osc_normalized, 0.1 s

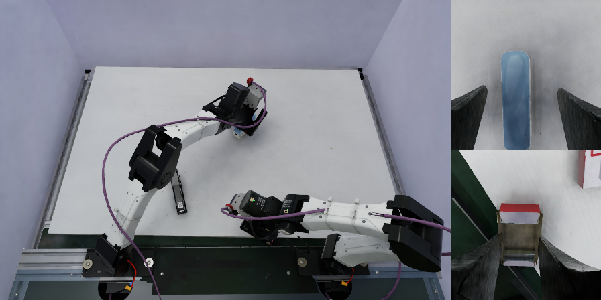R 85 -112 19, 16 30 -94, 87 -48 -1, 39. L 484 -85 44, 55 -53 -64, -69 -72 0, 75. Camera -173 3 946, 51 0 -86, 0 -100 0

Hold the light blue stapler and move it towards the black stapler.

[0.000, -0.001, 0.008, 0.000, 0.000, 0.000, 0.24, 0.003, -0.016, 0.028, -0.008, -0.014, -0.018, -0.51]
